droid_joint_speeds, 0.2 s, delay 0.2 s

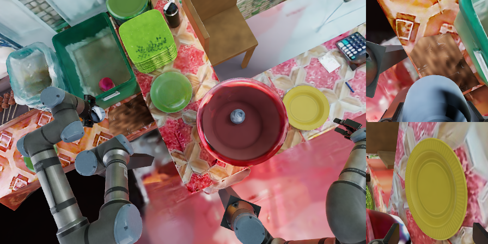R joints -121 -125 -89 -71 142 -20, 573 -638 297, 27 76 -59, -20 -56 -81, 88. L joints -42 -45 -134 -92 90 -60, 225 436 402, 0 0 -100, 95 30 -1, 75. Camera 219 -114 1382, 11 14 -98, 35 -93 -10

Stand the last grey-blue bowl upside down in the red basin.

[0.00, 0.01, -0.01, 0.00, 0.01, 0.01, 0.00, -1.22, -0.53, 0.33, 0.19, 0.00, -0.83, 0.59]
